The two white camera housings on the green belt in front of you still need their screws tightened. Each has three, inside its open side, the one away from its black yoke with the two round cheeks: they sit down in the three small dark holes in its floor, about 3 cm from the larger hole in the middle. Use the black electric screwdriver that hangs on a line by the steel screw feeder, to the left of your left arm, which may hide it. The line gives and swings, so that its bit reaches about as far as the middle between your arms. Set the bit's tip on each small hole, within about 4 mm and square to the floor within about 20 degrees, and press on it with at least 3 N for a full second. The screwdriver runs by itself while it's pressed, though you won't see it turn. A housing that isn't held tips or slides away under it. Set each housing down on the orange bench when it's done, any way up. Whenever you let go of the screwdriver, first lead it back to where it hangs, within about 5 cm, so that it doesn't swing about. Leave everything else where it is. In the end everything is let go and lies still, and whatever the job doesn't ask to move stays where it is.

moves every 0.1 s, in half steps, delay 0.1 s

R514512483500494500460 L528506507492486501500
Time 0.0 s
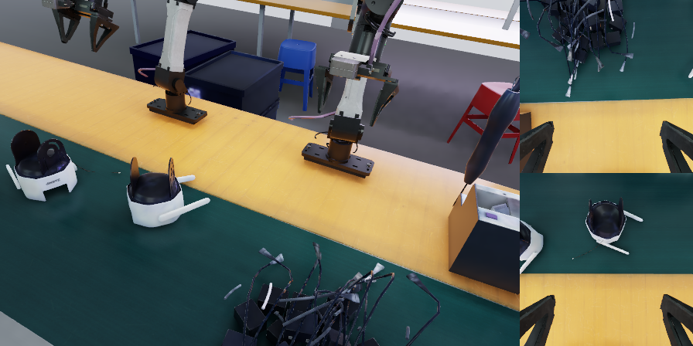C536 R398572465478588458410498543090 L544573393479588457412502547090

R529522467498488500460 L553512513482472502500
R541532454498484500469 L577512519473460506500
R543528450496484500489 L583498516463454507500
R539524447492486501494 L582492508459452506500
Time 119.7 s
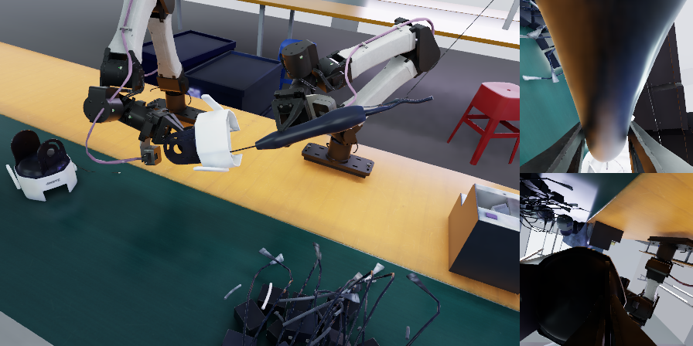C536 R469608423592528475516532593003 L519593406472525407460409488035

R496504498
R496504500
hold
hold
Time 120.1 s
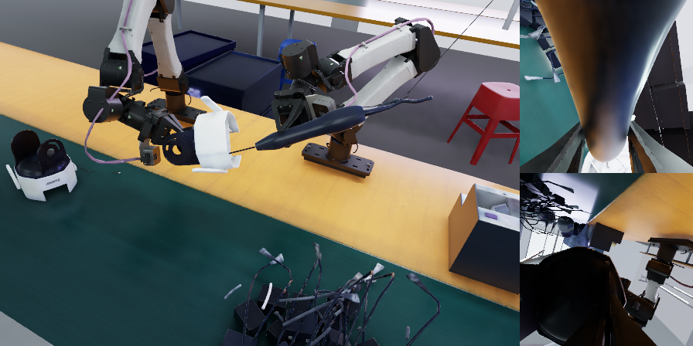C536 R468609423592529474516532593003 L519594406472525407459410488035

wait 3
L494496499
L490496501
L490494501
L492494501
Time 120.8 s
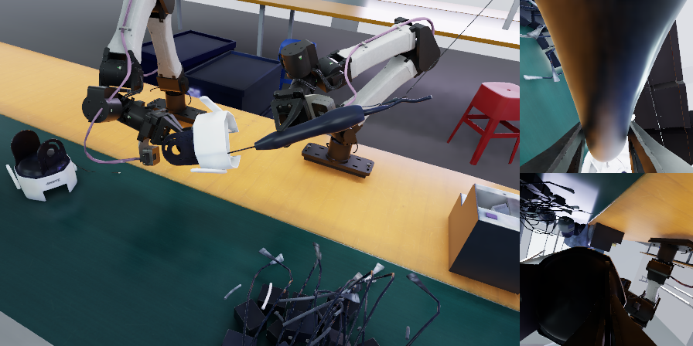C536 R468609423592529474517532593003 L518594406471525408458410488035

L498496500
L500494500
L500494500
L500494498
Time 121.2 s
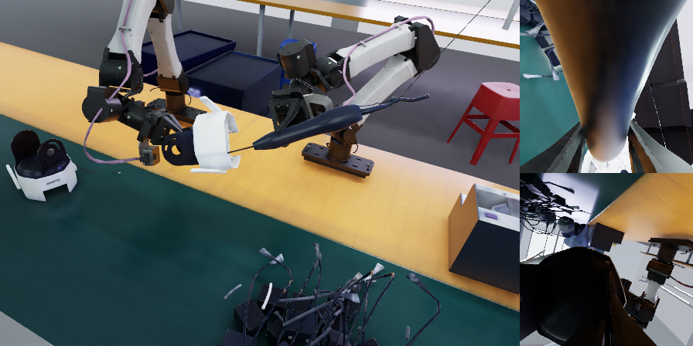C536 R468609423592529474517532593003 L518594406471526408457410488035

L500494498
L502492498
L502492498
L502492498
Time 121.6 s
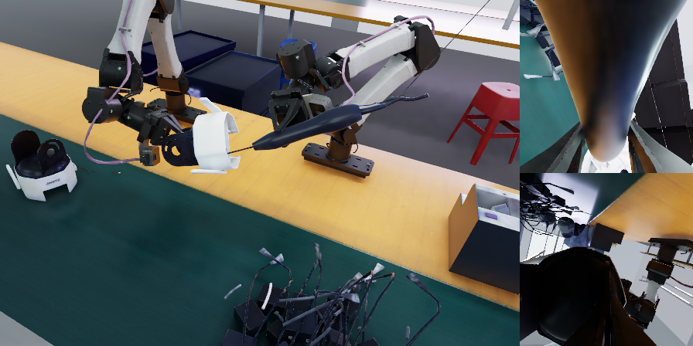C536 R468609423592529474517531593003 L518594407472526408457410488035

L500494498
L500494498
L502494498
L502494498
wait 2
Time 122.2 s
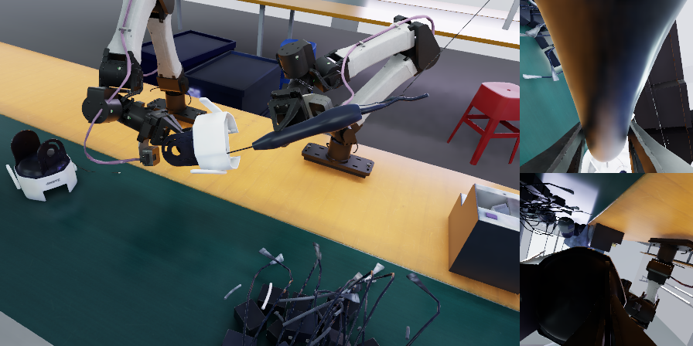C536 R468609423592529474517531593003 L518594406472525407457410488035

L496500498
L492500497
L494498499
L496496500
L496498502
L496502502
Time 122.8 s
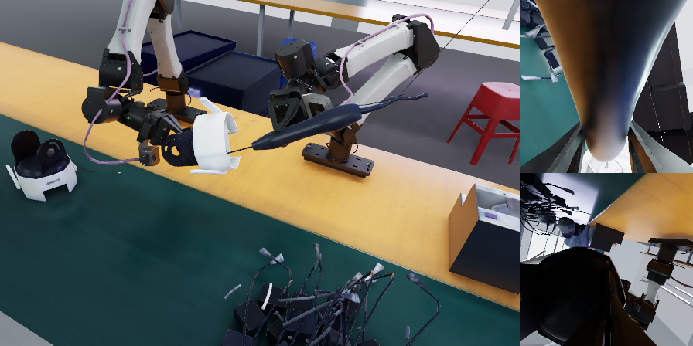C536 R468609423592529474517531593003 L517593406473525407458410488035

L496502502
L496502502
L496502502
L496502502
L487502505
L479502508
L475500512
L473500512
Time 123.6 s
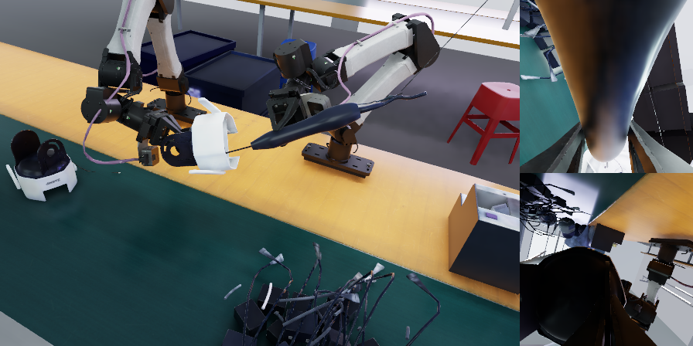C536 R467609423592529473517531593003 L517593406474524406458410488035

R504498500 L475502512502506504490
R508498501 L473506512504508502490
R510496503 L471506513504510504490
R510494503 L466506515504510504490
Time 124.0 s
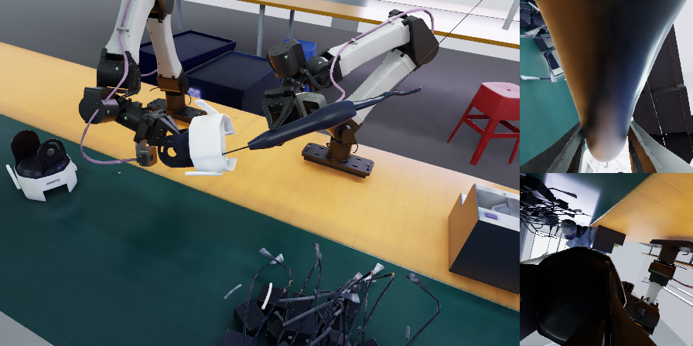C536 R466610422591530472518531593003 L515593407477524406457410488035

R510494503 L468502515503510506490
R510494503 L469500513505512507490
R510494503 L471500511505514509490
R510492503496496498498 L471502511505516507490
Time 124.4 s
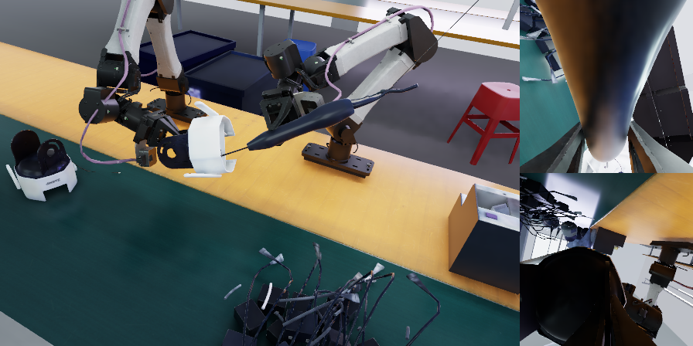C536 R466610422591531472519530593003 L515594407479523405456411488035

R510492503496496498498 L471502511505516507490
R510492503496496498498 L471502513505516507490
R510492503496496498498 L471502511505516507490
R510492503 L471502511505516507490
R510492503 L485500509505516507490
R510492503496496498498 L495500506505516507490
R510492503 L504498502505516507490
R506492503 L506504501506516505490
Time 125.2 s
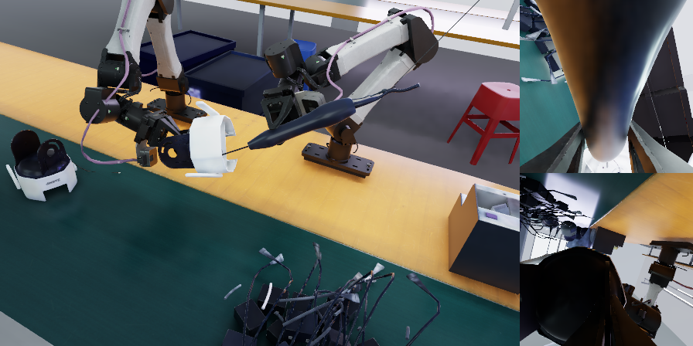C536 R467610422591530473518531593003 L516592407479522405458410488035

R500494502 L504514502506514501490
R494498499 L504522502506514497490
R492500497 L506524503507512495490
R492500497 L510524501507512493490
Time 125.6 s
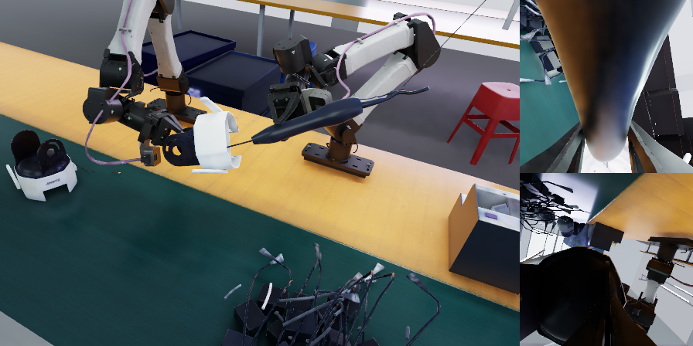C536 R469609423592528475516531594003 L517590406476521405462408489035

R490502497 L514526501505510490490
R490504497 L512530501505508488490
R490504497 L510536503505506484490
R490504497 L506536503505506484490
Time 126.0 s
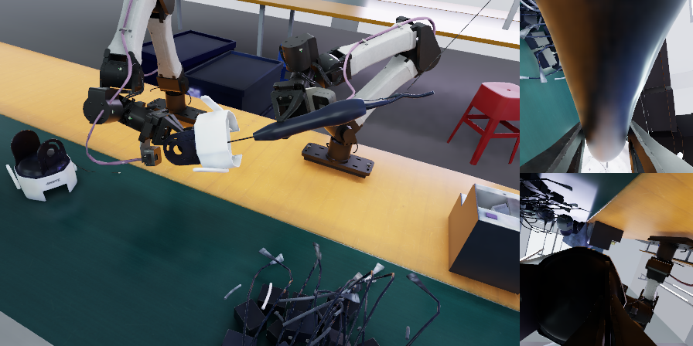C536 R469609423593528475516532593003 L518589406472521406465407490035

R492504497 L506536503505506484490
R494502497 L508536503505504484490
R496504498 L508536503505504484490
R496502498 L506532505505504486490
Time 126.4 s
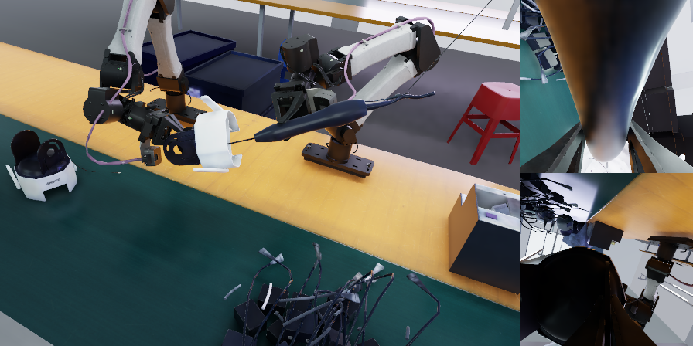C536 R469609423593528475516532593003 L519589405473521406464407489035

R496502498 L502526504505506488490
R496502498 L498516504503504492490
L498510502
L496504502
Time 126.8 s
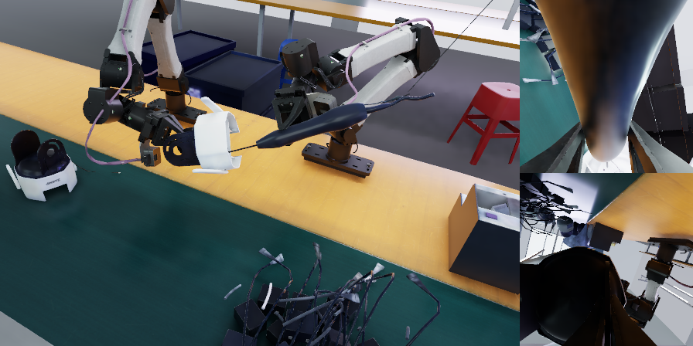C536 R469609423592529474516532593003 L520593406473524407459409488035

L496502502
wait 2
L496502504
L494504503
L494504503
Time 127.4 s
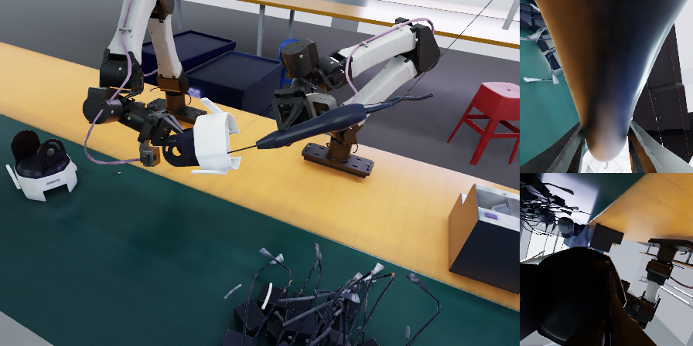C536 R468609423592529474516532593003 L519593406472525407459410488035

hold
hold
L500496498
L500496498
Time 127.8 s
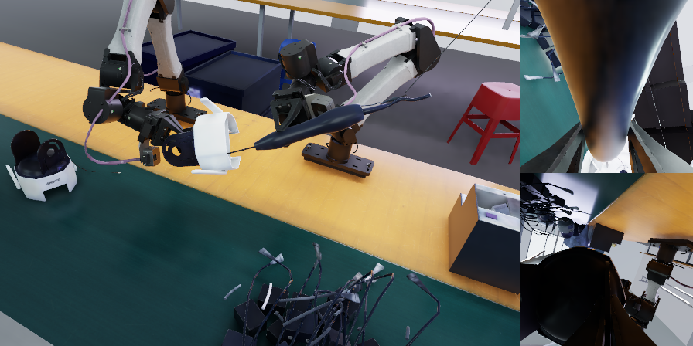C536 R468609423592529474516531594003 L519594407471525408457410488035

L500496498
L502494498
L502494498
L504494498
L504494498
L504494496
L504496496
L504496496
L504496496
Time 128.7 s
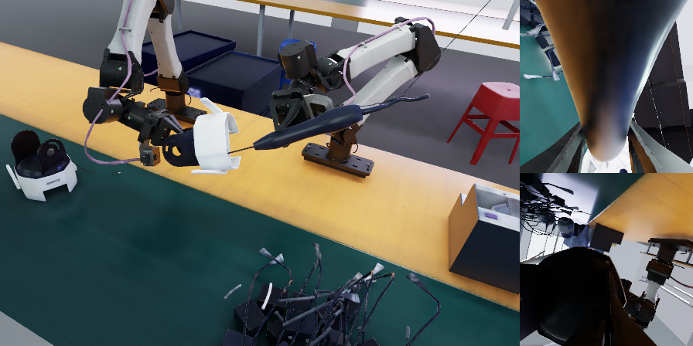C536 R468609423592529474516531594003 L518594407471525408458410489035

L502496498
L502498498
hold
hold
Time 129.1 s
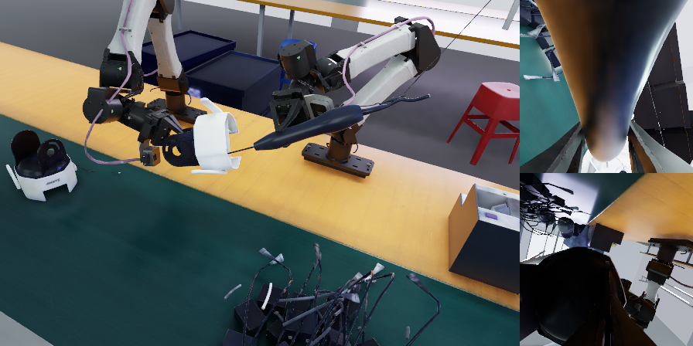C536 R468609423592529474516531594003 L518594406472525407458410489035

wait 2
L496500500
L490502501
L490500501
L492498501
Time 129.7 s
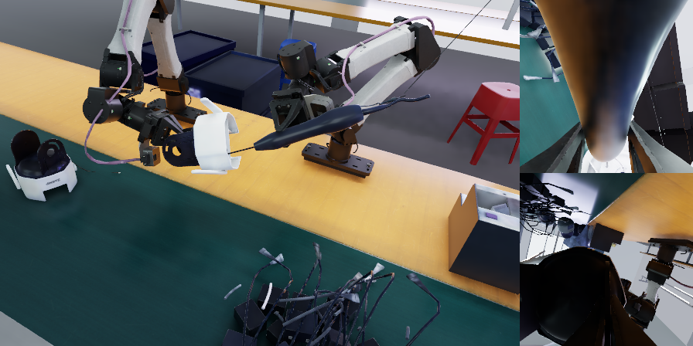C536 R468609423592529474516531594003 L518594406473525407458410488035

L494494501
L494496503
L494496503
L494496503
L494494503
L494496503
L496496502
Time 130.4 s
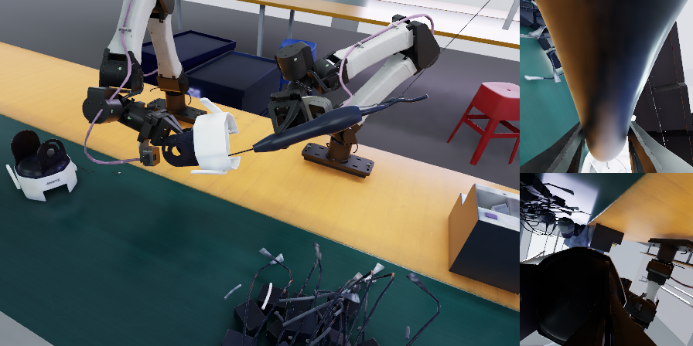C536 R468609423592529474517531594003 L518595406474525407458410488035

L496496502
L496496502
L496496502
L496496502
L496496502
L496496502
L496496502
L496496502
L496496502
L496498500
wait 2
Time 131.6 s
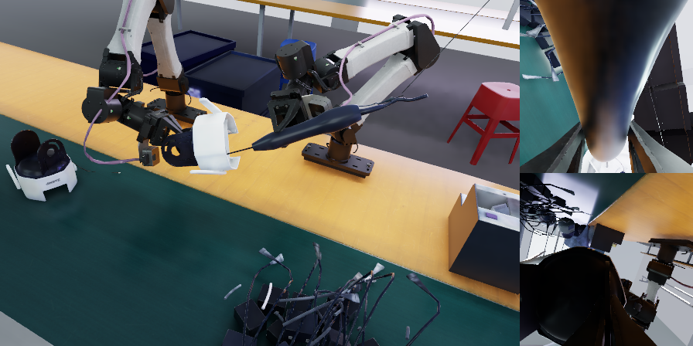C536 R468609423592529474517531593003 L518594406473525407458410488035

hold
L492502503
L483502506
L477502508
L477502508
R506500503 L479506506
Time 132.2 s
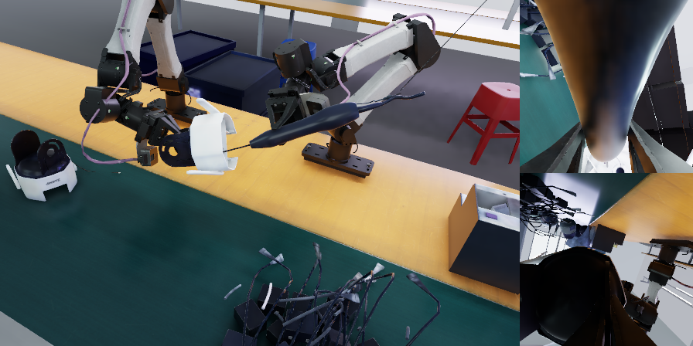C536 R467609422591530472518531593003 L516593407473524407458410489035

R508498503 L477506508
R510496505 L475506510502504504490
R510494505 L473504512501504506490
R510494505498496496498 L475504510503506508490
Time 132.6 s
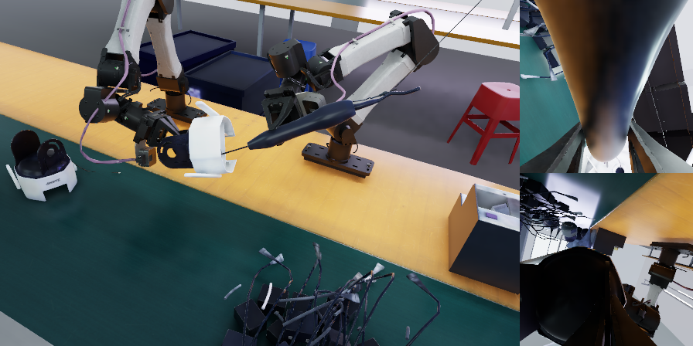C536 R466610422591531472518531593003 L515594407476524406456411489035

R510492505498496496498 L475504510503506508490
R512492505499496494498 L477502510503508508490
R512492505497496494498 L477502510503508508490
R512492505497494494498 L477502510503508510490
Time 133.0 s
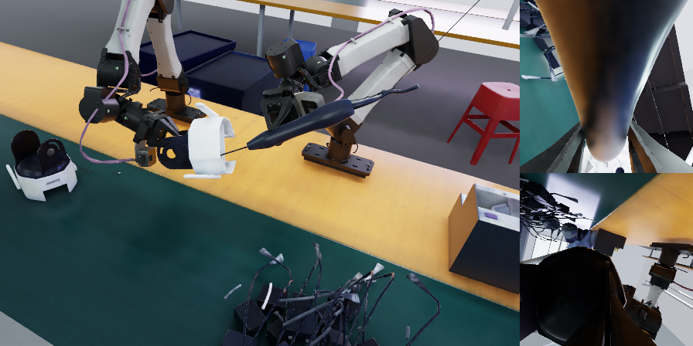C536 R466610422590532471519530593003 L515594407477524406456411489035

R512492505496494496498 L477504510503508508490
R512492505496494496498 L477504510503508508490
R512490505496494496498 L477504510503508508490
R512492505496494496498 L489502505503508508490
R512490505496494496498 L500502502503508508490
R512490505494494495498 L506502501505508509490
R510492505496494496498 L512504499505508507490
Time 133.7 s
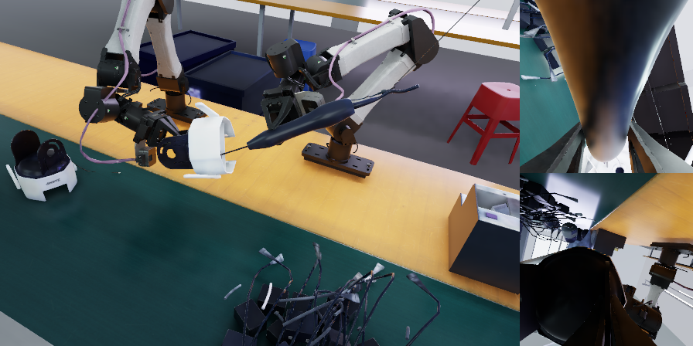C536 R466610422591532472518531593003 L515593407476524406456411489035

R507496507 L512510499504508504490
R504500504 L512516499504506502490
R500502502 L514522497
R498504502 L516522498
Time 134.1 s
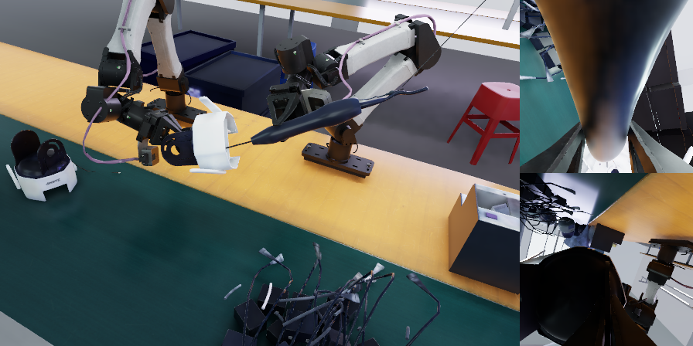C536 R468609422592529474516532593003 L517591407473523407459409490035

R496506502 L516524498
R494506499 L514526497505500494490
R492508497 L512528497503498492490
R490508497 L512530497503498492490
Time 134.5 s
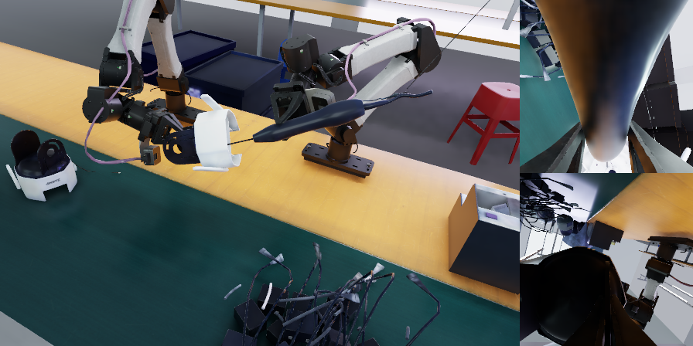C536 R469608423593528475516532593003 L518590406470522407462408490035

R492508497 L512530499503498492490
R492508497 L512532499503498492490
R492508497 L512532499503496492490
R492508497 L510528497503496492490
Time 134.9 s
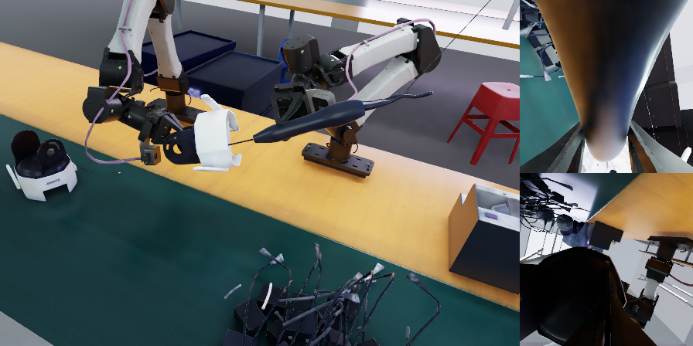C536 R469608423593528475516532593003 L518591407470523407461408490035

R494506497 L506518499503498494490
R496506498 L504508498
R496506498 L504506498
R496506498 L504506498
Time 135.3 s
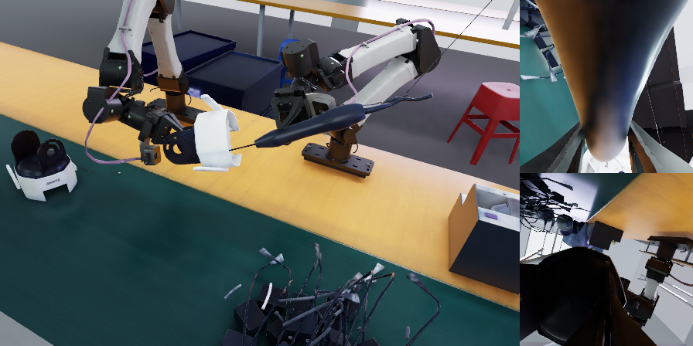C536 R469608423593528475516532593003 L519593406471524407460409489035

R496506498 L504504500
R498506500 L502502500
R498504500
hold
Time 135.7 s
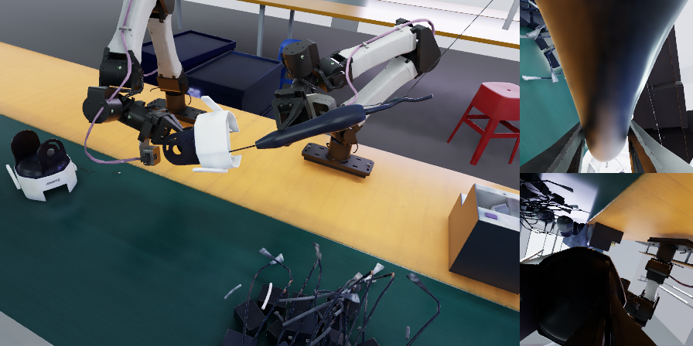C536 R469609423592529475516532593003 L519593406471524407459409489035

hold
hold
hold
hold
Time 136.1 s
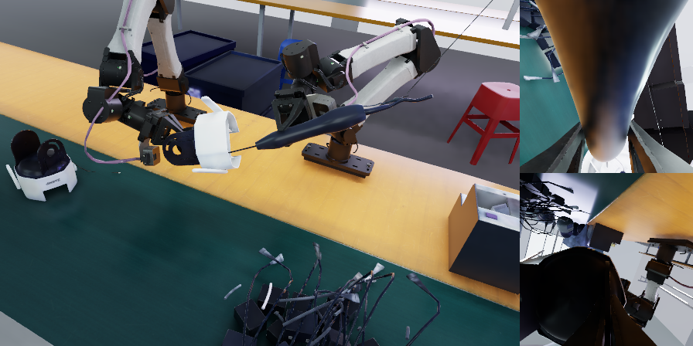C536 R468609423592529474516532593003 L519594406471525407459410489035

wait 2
L494498501
L488500501
L486498503
L488496501
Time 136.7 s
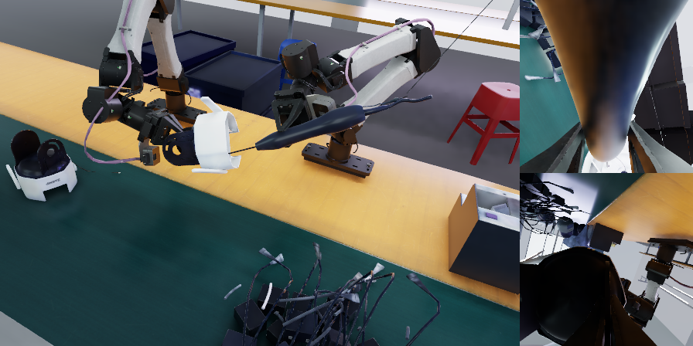C536 R468609423592529474516532593003 L519594406472526408458410488035

L492488501
L494484499495498506490
L496482500495498506490
L496482500495498506490
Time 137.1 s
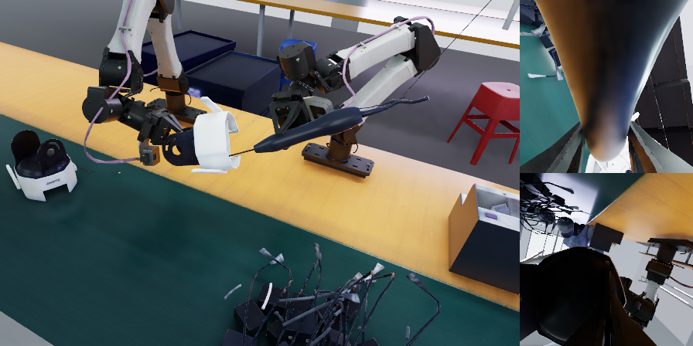C536 R468609423592529474516532593003 L518596407472527408457411487035

L496482500497498506490
L496484498497498506490
L496484498497498506490
L498484498497498506490
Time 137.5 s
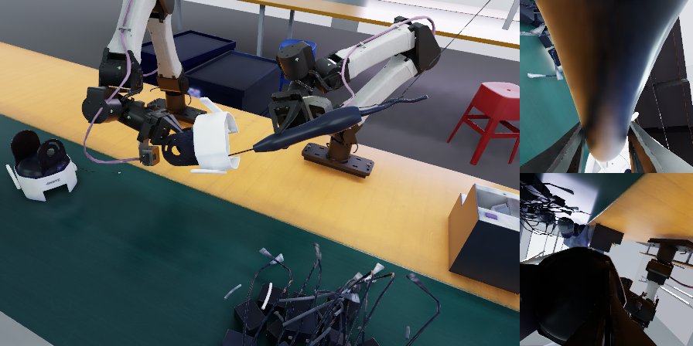C536 R468609423592530474516532593003 L518595407472526408456411488035

L498486498497498506490
L498488498497498506490
L500492498
L500492498
